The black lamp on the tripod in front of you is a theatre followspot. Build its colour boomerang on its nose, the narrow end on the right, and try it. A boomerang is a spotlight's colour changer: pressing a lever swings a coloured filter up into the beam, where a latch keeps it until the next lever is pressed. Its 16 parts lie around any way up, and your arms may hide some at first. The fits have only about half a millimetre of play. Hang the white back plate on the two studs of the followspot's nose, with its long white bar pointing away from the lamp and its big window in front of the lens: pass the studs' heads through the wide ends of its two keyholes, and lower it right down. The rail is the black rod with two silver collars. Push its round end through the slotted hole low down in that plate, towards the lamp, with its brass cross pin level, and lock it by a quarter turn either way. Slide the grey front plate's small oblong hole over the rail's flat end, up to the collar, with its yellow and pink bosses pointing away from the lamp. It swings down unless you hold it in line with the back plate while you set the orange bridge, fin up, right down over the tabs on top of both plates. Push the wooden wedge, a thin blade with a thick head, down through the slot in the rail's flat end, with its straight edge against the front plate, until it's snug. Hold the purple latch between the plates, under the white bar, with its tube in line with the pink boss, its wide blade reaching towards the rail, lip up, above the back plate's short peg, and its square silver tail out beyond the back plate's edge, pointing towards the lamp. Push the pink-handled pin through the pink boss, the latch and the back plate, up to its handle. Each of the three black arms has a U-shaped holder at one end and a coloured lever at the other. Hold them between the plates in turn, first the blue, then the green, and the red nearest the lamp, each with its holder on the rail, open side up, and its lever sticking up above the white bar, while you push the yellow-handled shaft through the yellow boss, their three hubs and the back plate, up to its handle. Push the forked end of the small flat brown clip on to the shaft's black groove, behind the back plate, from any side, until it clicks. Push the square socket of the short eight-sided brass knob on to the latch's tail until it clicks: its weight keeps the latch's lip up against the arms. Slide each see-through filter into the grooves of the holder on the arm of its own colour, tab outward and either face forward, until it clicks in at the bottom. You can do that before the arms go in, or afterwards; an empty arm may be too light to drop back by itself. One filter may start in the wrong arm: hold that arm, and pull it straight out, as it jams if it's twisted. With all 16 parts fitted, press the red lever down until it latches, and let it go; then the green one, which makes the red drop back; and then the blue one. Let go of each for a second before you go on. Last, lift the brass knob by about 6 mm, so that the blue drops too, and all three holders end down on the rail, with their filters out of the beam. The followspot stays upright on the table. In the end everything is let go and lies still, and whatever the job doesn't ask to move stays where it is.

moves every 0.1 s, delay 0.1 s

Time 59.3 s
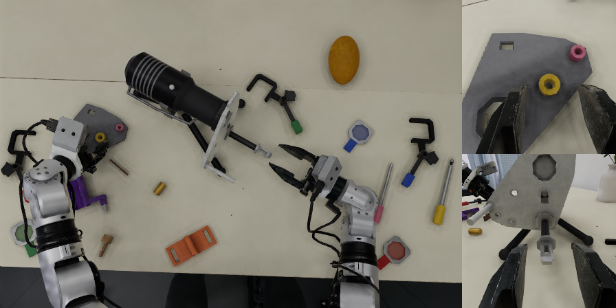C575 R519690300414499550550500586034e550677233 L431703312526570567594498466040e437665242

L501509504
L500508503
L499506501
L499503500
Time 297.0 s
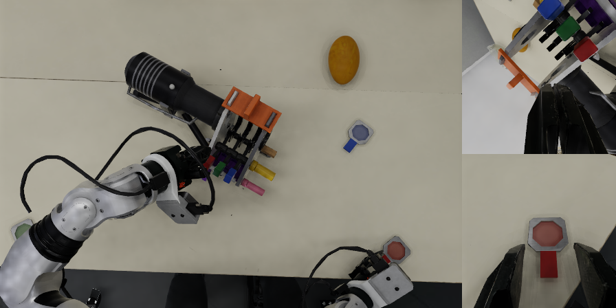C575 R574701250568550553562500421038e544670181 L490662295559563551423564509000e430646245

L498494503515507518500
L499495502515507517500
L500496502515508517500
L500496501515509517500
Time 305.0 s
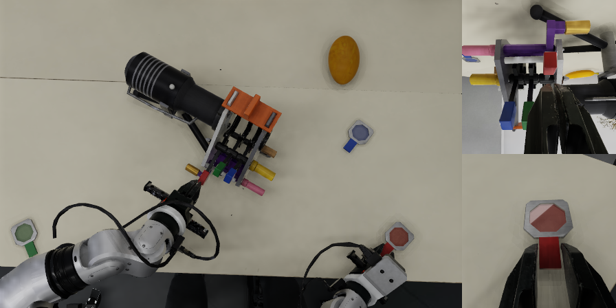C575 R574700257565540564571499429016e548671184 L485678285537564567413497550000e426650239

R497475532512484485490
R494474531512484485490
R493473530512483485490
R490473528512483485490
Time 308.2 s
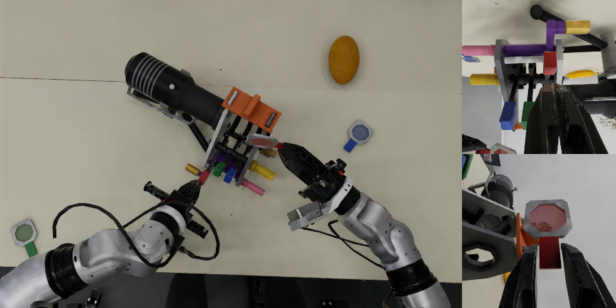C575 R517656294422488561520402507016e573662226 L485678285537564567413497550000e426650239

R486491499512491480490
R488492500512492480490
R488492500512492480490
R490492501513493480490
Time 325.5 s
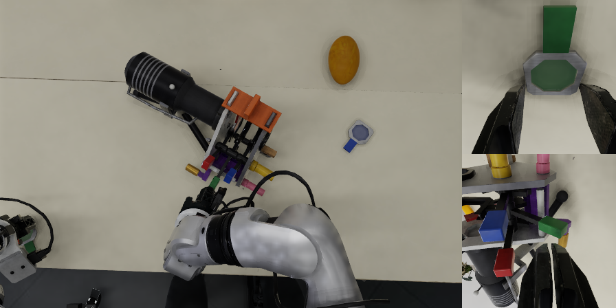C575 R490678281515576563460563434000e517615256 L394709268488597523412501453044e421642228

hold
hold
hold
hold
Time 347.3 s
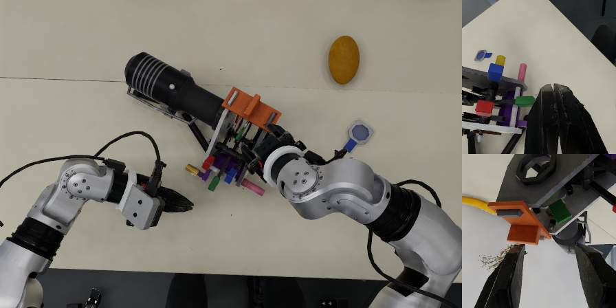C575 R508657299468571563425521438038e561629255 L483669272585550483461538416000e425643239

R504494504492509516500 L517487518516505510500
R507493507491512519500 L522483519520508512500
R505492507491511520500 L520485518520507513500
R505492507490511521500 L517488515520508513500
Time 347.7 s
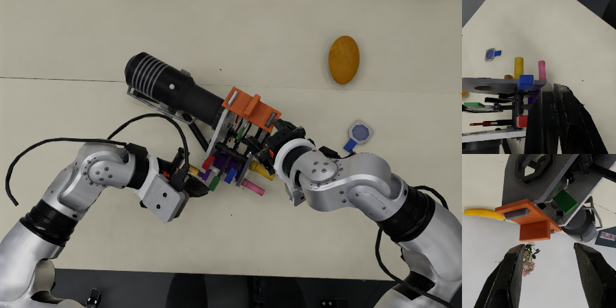C575 R510655302462569561415500448038e564631253 L491665279577563489449549429000e430641247

R505491507490511521500 L515490513520508513500
R506492507490511522500 L514491510520509513500e512485514
R505492507491510522500 L513491509520509513500e512484513
R506492508491510522500 L512493508519510513500
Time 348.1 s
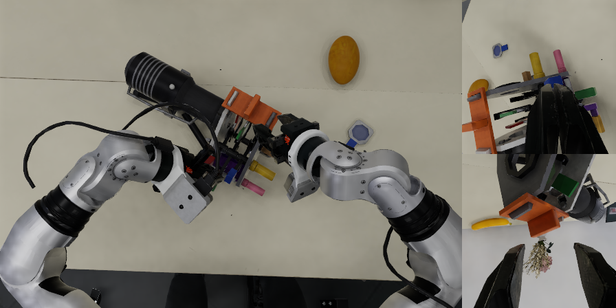C575 R513653304455566560412474461038e566633251 L496662283566575497436555447000e434637252

R505492508491510522500 L511495506518511513500
R506492508491510522500 L509495506519511514500
R505493508491510522500 L508495505519512514500
R506493508491509522500 L508496504519512514500
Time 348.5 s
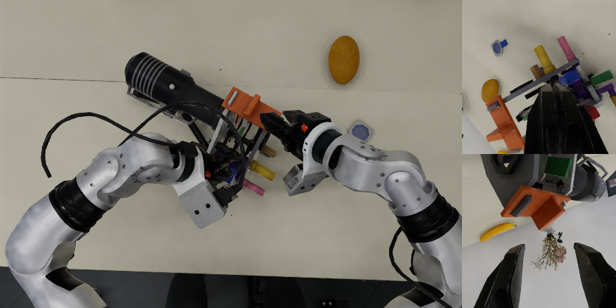C575 R515651307447560560417450476038e569636249 L499661284555583506422554467000e438634255

R506493508491509523500 L507497504518512514500
R507493509492509523500 L505498504518513514500
R506493509492509523500 L504498504518513515500e510485505
R507493510492509523500 L502499503517513515500e509483504
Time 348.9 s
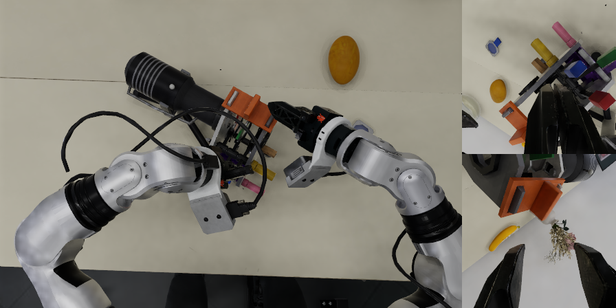C575 R517651310440551561430429490038e570639247 L501661285543589516411545489000e442631258

R507494509492509523500 L502501503516514515500
R506495509493509523500 L501503502515514515500
R506494509493509523500 L501502503516514516500
R507495510493509523500e502507495 L499501503516514516500
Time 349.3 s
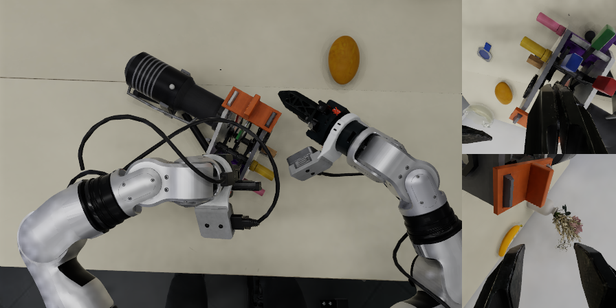C575 R520650313436541565450414504038e571643245 L501662285531592526405529511000e445627259

R509495510493509524500 L499501504515514516500
R510498510493509523500 L497501504515514516500e509485501
R510501510493509523500 L497501505515515516500e509484500
R510498510495509524500 L497503505515515516500
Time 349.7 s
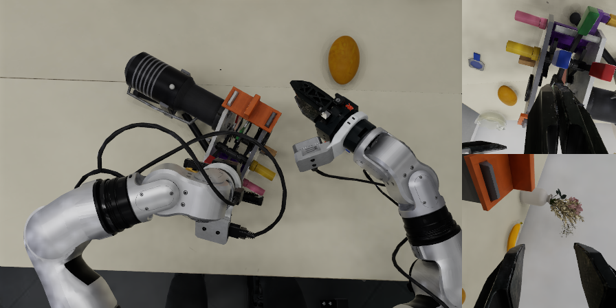C575 R523650316434529570474405516038e571646244 L500664286520591537405509529000e448625260

R511498510495510524500 L497506505514514516500
R513499510495510523500 L500509505512511512500
R513499510495510523500 L501512505509507507500
R515501509495511523500 L499514499506503503500e500501500
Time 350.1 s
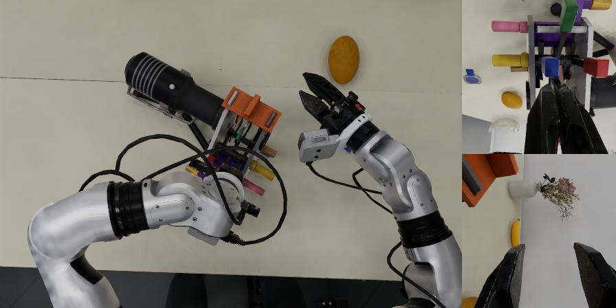C575 R527652320437516576502403523038e571651242 L499668286511588546410489543000e449623260

R515502509495511523500 L497514493504501501500e496501498
R516503509496512522500 L495515490503501500500
R515503508496512522500 L496515490503501499500
R518506507496513521500 L497517492503501499500
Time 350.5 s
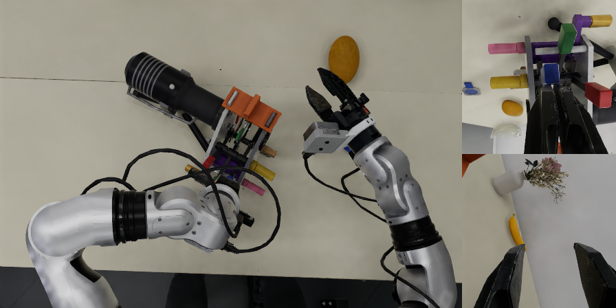C575 R533654323446506584530408526038e569656241 L497674283510588547411487544000e448625260

R518506506496512521500 L498518494504501500500
R516506505497512521500 L499519498504501500500
R517507505497512521500 L500519500504501500500
R519511504496514521500 L502511502503501499500
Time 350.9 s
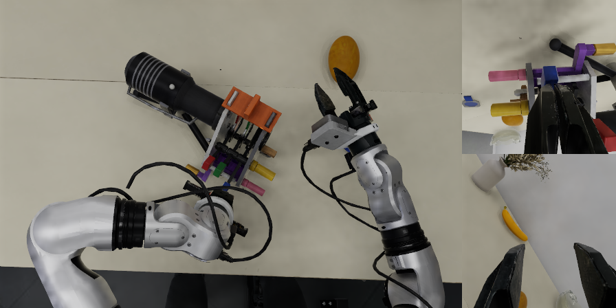C575 R538658325459498591554419523038e568661239 L495682280510588547411487543000e446630260

R519513503496514520500 L504502503503501499500e503497501
R519514502495515520500 L504497504503501499500e503493501
R517513500496514519500 L503496503503501500500
R517515499496515519500 L501486497
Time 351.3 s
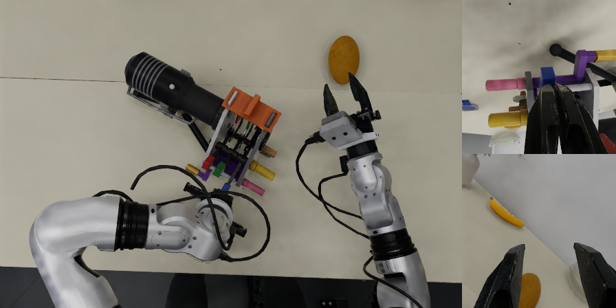C575 R545663326477496597575436515038e565666237 L495685281510587548411486543000e446631260

R516516498496515518500 L499474493
R515517496496515518500 L499478493
R514518494495515518500 L501489495
R513519493495515517500 L502497499
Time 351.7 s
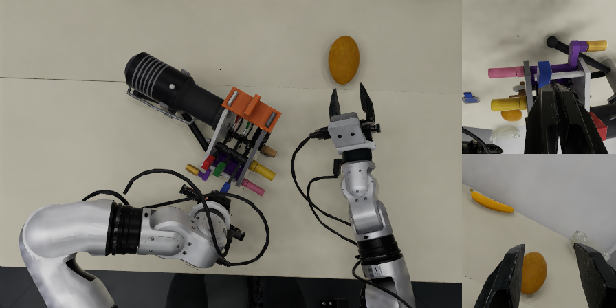C575 R551670326497498600589454502038e561670235 L494679279510586550411486543000e445628259

R512520492495516517500 L502497501
R511521490495516516500 L502497501
R510522489494516516500 L502497501e502491499
R508521487494516515500 L502498501e502491499
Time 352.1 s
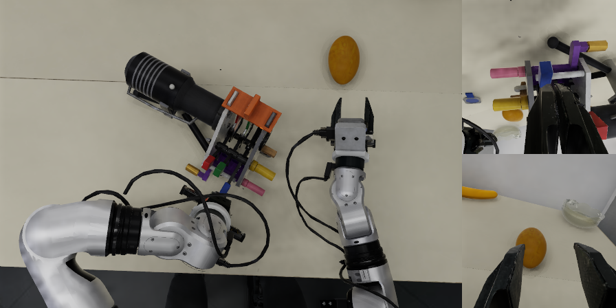C575 R556678323517506598595472486038e556675233 L494679279510586550411486544000e445627259

R506522486493516515500
R503520485493515514500 L499502499
R501517486494513511500
R500513488495510509500
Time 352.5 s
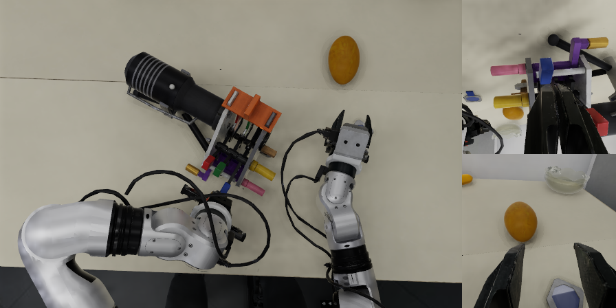C575 R559686318534518592594487468038e551678232 L494679279511586550411486544000e446625259

R499507492498506505500
R497505493498504505500
R496505493498504504500
R495506493498504505500
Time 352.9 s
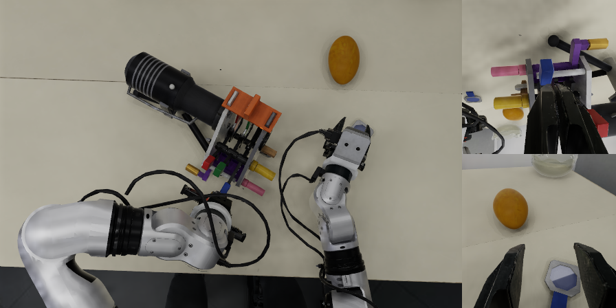C575 R560690316541525588591492459038e548679231 L494679279511586550411486544000e446625259

R495505493498504504500
R495505493498504504500
R495505493498504504500
R495504495499502503500
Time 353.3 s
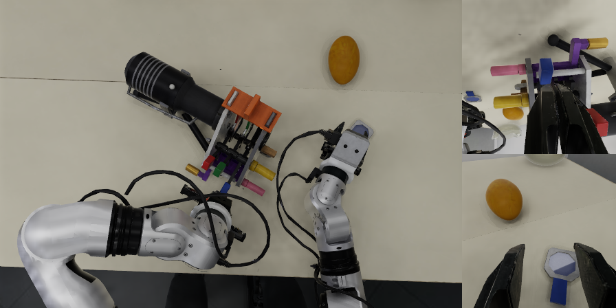C575 R560692314546530584588495454038e546679231 L494679279511586550411486544000e446625259

R495501497
R495499498
R495499498
R494499499
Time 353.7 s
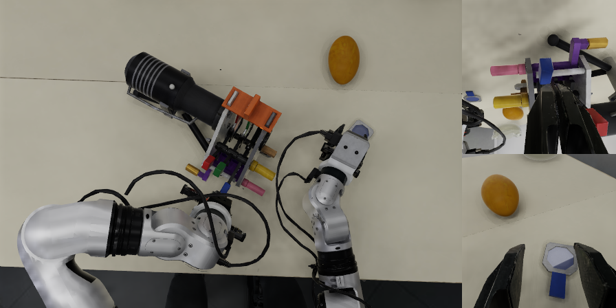C575 R560694313547532582587496452038e545680231 L494678279511586550411486544000e446625259

R494498499
R494498500
R496498500
R498500500
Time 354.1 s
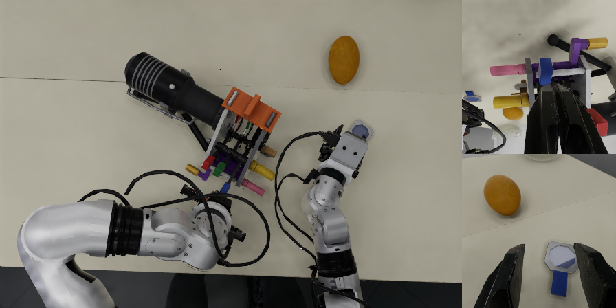C575 R559693313546531583588496452038e545680230 L494678279511586550411486544000e446625259

hold
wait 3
R499507493496506504500
R499513488493510507500
R499514487493511508500
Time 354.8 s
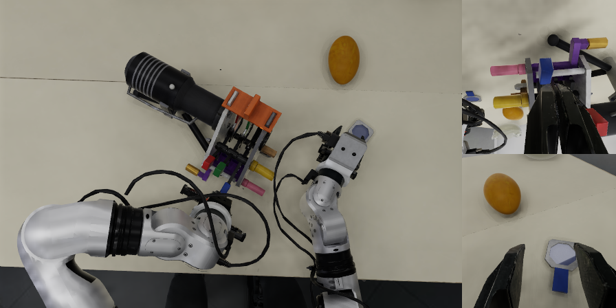C575 R558694311548534581587497450038e544680230 L494678279511586550411486544000e446625259

R503511489494509505500
R502509491495507504500
R501509493495505503500
R500508494496504503500
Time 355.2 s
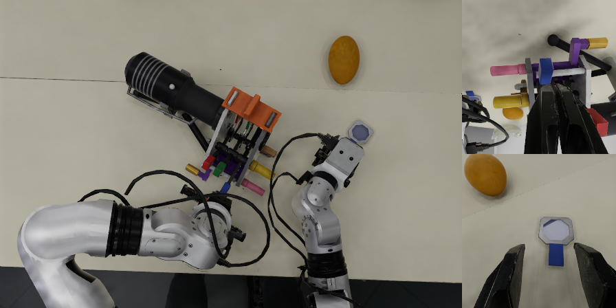C575 R558699308553543573581500441038e541681230 L494678279511586550411486544000e446625259

R500507494496504503500
R500508494496504503500
R500508494496504503500
R500506496497503502500
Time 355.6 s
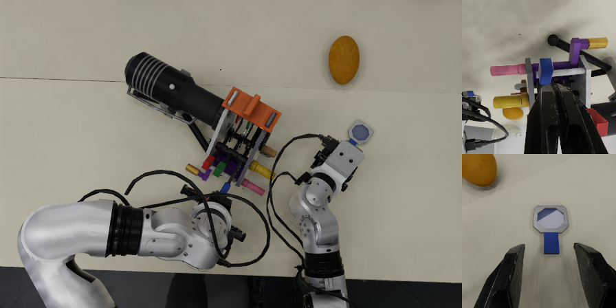C575 R558701306555548569578500438038e539681230 L494678279511586550411486544000e446625259

R500504498
R500502499
hold
hold
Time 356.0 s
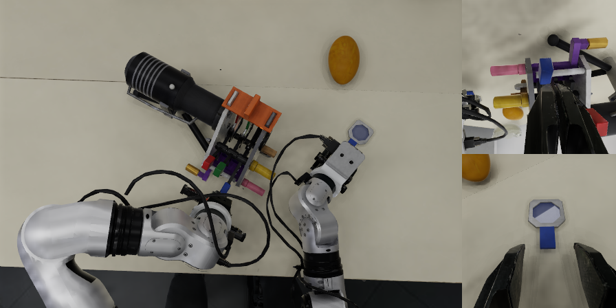C575 R558702305556550567577500436038e539681230 L494678279511586550411486544000e446625259

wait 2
R501505503
R503510505
R505512506
R506509505
R506505503
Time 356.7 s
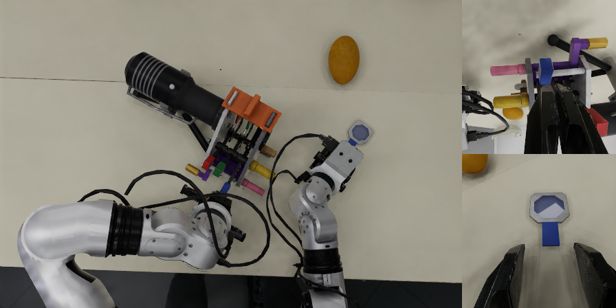C575 R558706306555551566577500436038e539681231 L494678279511586550411486544000e446625259

R506504503
R505504504
R506505505
R505505504
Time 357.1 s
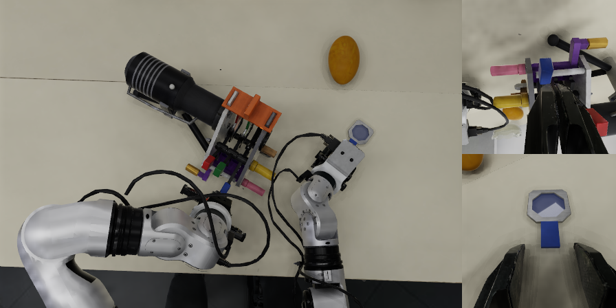C575 R559708307555551566577501436038e539680232 L494678279511586550411486544000e446625259

R505503503
R504500502
R503500500500501498462
R502500500500501499462
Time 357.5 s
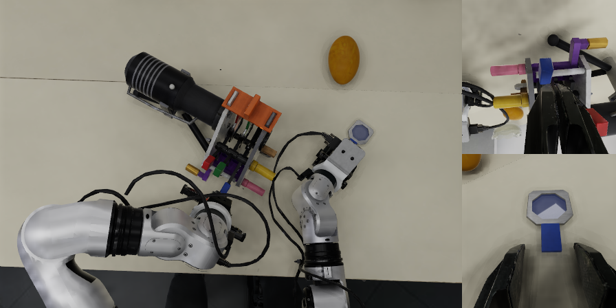C575 R560709308555551566576501436032e539680233 L494678279511586550411486544000e446625259

R501500500500500499476
R501500500500500499485
R501500500500500499485
R501500500500500499485
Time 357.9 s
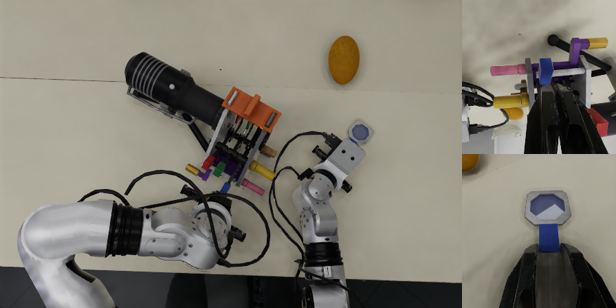C575 R560709308556550566576501435016e539680233 L494678279511586550411486544000e446625259

hold
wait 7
R500490500 L496494497496500493540
R500480501 L492488494492499487540
R500463511507497497490 L485473496493497482540
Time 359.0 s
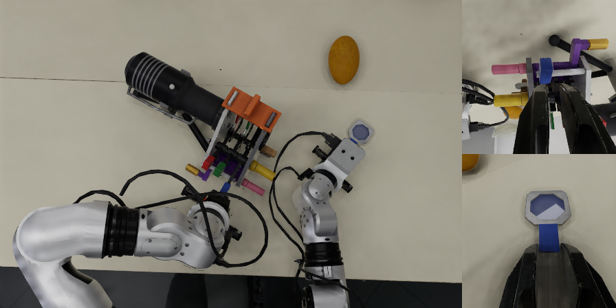C575 R561708308556550566576499436016e539680233 L493677279514587548410491543019e443624257

R501453520514494494490 L484462499495498480530
R501447525519491491490 L485459515499496480517
R500445525520490490490 L490462527501496480507
R499447521519491490490 L493473536501495481500
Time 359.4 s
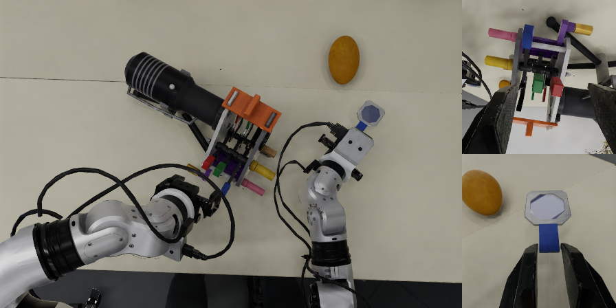C575 R562693314555536575580501441016e542679234 L487665282531583546408513537058e432621245

R497450518518491490490 L491481540500494482500
R497461512514493492490 L493490534500495486500
R496461510514493492490 L488495529499496487500
R494457510515493492490 L485498526498497485500
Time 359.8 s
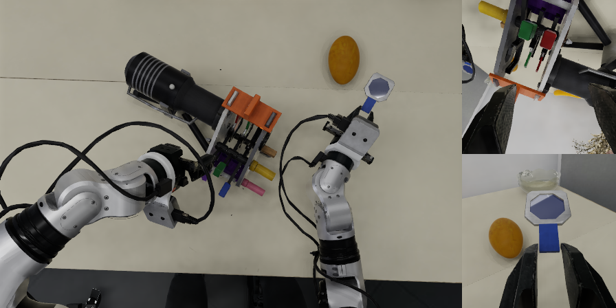C575 R562679319550516585586501449016e546677236 L485659294544576547411533531059e431621245

R495461509513494493490 L485499521497497487500
R493460507514493492490 L490499513499498493500
R492458506514492491490 L498498505
R492462505513493492490
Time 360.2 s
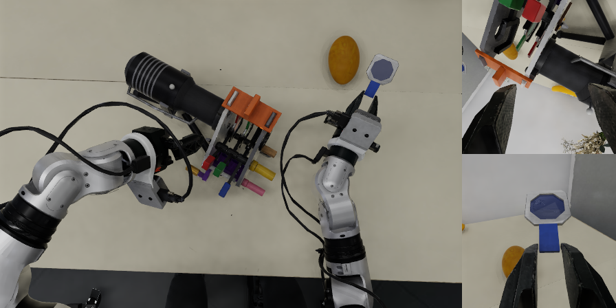C575 R560668322543499590590498457016e548676237 L481659300552572546415544527059e431623245

R490461504513493492490
R489459503514492492490
R491463502513493493490
R488462499513492492490
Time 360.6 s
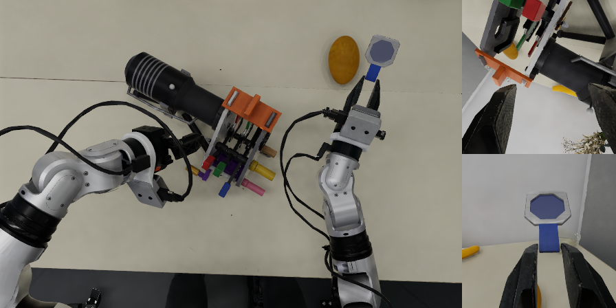C575 R557656324534482593593494465016e551674239 L481659300552572546415545527059e431623245

R486460497514492491490
R488465497512493492490
R486465496513493492490
R484462494514492490490
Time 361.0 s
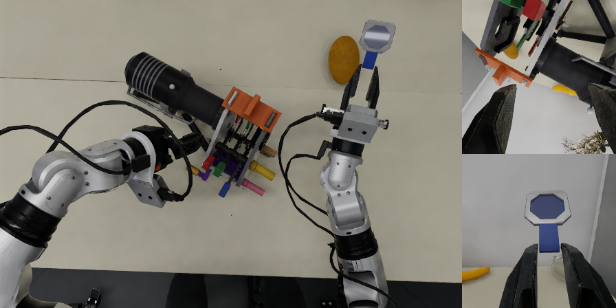C575 R552645324522468592595488473016e553672240 L481659300553571546415545528059e431623245

R487466494512493492490
R485466492512492491490
R482465490513491490490
R485469491512493492490
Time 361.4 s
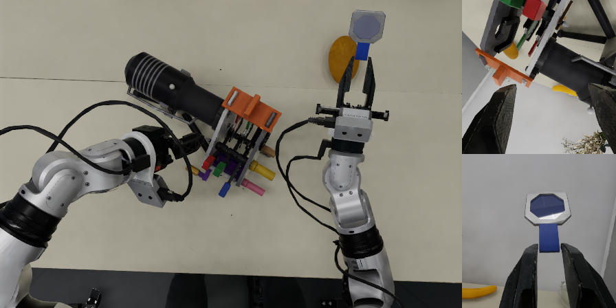C575 R546635323508455589596479481016e555671241 L481659300553571546415545528059e431623245

R483470489512492492490
R480468487513491490490
R485472488511493492490
R483473486512493491490
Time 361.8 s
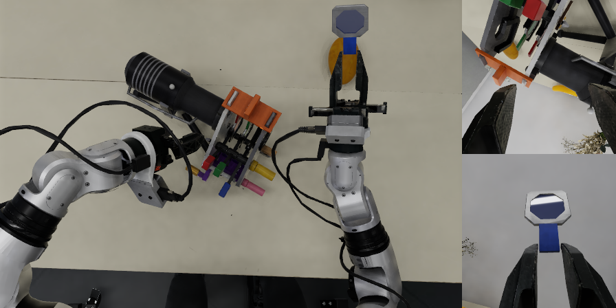C575 R539626320493445583594469488016e557668242 L481659300553571546415545528059e431623245

R481472484513492490490
R485475486511494492490
R483476483511493491490
R479476480512491489490
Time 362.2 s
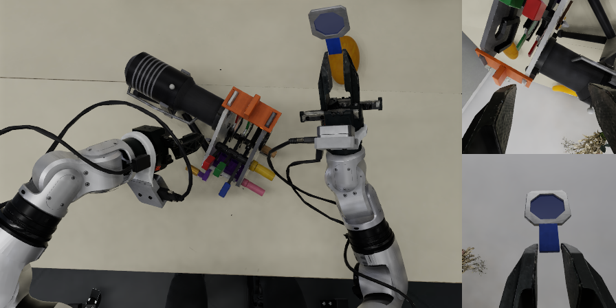C575 R532620316479438575591459492016e558666243 L481659300553571546415545528059e431623245

R474473475515489486490
R473474474515489486490
R473478472515490485490
R474481471515490485490
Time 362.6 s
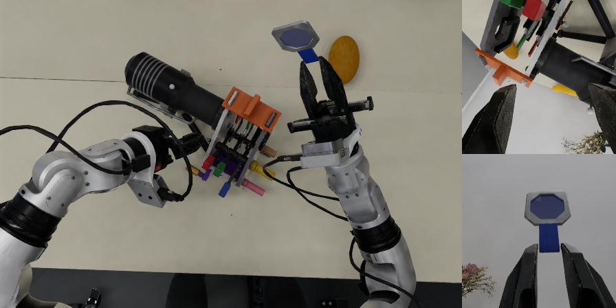C575 R522613309458434562583445497016e560663245 L481659300553571546415545528059e431623245

R474484470515490485490
R475485470515489485490
R476489470514490485490
R478492470514491484490
